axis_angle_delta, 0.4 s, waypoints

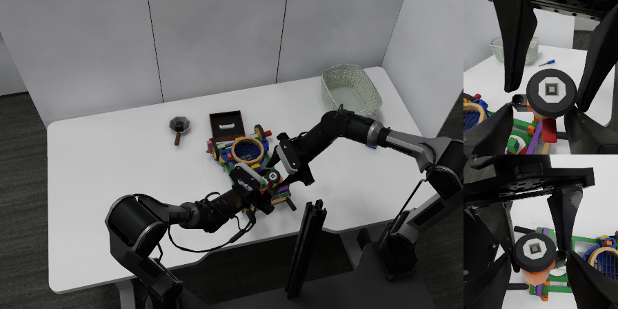R 192 -24 219, 2 58 -81, 94 26 21, 53. L 196 -7 192, 48 -82 -30, -87 -48 -8, 48. Camera -433 230 1231, 57 -12 -81, -21 -98 0

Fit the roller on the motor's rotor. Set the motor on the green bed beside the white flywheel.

right position: -0.6 -1.6 3.7; rotation: 0.80 0.46 0.39 1.5; gripper: 5.4
left position: 0.0 0.1 -0.6; rotation: 0.83 0.55 0.09 1.4; gripper: 0.4
